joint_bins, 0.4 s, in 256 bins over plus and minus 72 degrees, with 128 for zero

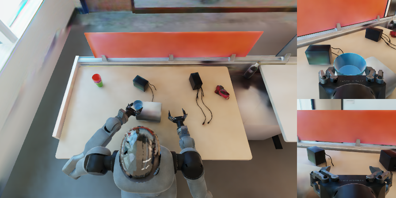R joints -104 71 31 127 13 -13 0, 427 -216 193, 96 16 -24, 16 -99 1, 102. L joints 76 -48 -12 -128 -40 40 -7, 455 73 201, 72 -50 -48, -57 -82 1, 75. Camera -87 -39 1366, 46 3 -89, 1 -100 -2

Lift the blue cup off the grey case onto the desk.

128 128 128 128 128 128 128 255 155 133 109 118 115 116 102 156
